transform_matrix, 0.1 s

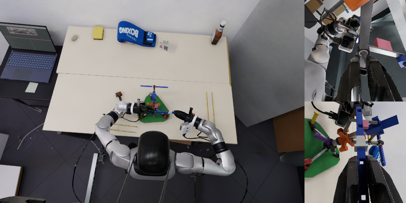R 238 -105 216, 43 86 -28, 50 3 87, 10. L 248 19 195, -15 -96 22, 83 0 55, 8. Camera -13 14 1079, 33 1 -94, 6 -100 1
right matrix: -0.752 0.500 0.429 0.238 0.510 0.030 0.859 -0.105 0.416 0.866 -0.278 0.216; gripper: 0.010
left matrix: 0.534 0.832 -0.149 0.248 -0.264 -0.003 -0.965 0.019 -0.803 0.555 0.218 0.195; gripper: 0.008

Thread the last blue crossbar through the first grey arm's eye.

right matrix: -0.749 0.504 0.429 0.237 0.510 0.027 0.860 -0.100 0.422 0.863 -0.277 0.216; gripper: 0.000
left matrix: 0.534 0.832 -0.149 0.248 -0.264 -0.003 -0.964 0.019 -0.803 0.555 0.218 0.195; gripper: 0.000
